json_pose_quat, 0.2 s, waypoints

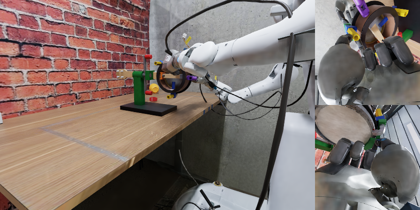R 376 -63 251, -5 97 22, -99 -2 -15, 0, tips -52 -162 219, -56 -166 222, -30 -140 134, -6 -137 139, 10 -146 127. L 364 55 254, -7 -95 -29, 99 -3 -14, 14, tips -55 158 215, -55 181 216, -28 153 120, -7 157 116, 12 161 110. Camera 28 820 242, 52 -83 -22, -85 -53 0
{"right": {"position": [0.376, -0.063, 0.251], "rotation": [0.581, -0.485, 0.393, 0.523], "gripper": 0.000, "thumb": [-0.052, -0.162, 0.219], "index": [-0.056, -0.166, 0.222], "middle": [-0.030, -0.140, 0.134], "ring": [-0.006, -0.137, 0.139], "little": [0.010, -0.146, 0.127]}, "left": {"position": [0.364, 0.055, 0.254], "rotation": [0.372, 0.548, 0.587, -0.465], "gripper": 0.014, "thumb": [-0.055, 0.158, 0.215], "index": [-0.055, 0.181, 0.216], "middle": [-0.028, 0.153, 0.120], "ring": [-0.007, 0.157, 0.116], "little": [0.012, 0.161, 0.110]}}

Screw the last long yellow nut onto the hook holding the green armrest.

{"right": {"rotation": [0.582, -0.484, 0.393, 0.522], "thumb": [-0.052, -0.161, 0.220], "index": [-0.056, -0.165, 0.222]}, "left": {"position": [0.363, 0.060, 0.251], "rotation": [0.399, 0.565, 0.573, -0.439], "gripper": 0.000, "thumb": [-0.053, 0.162, 0.213], "index": [-0.054, 0.179, 0.215]}}
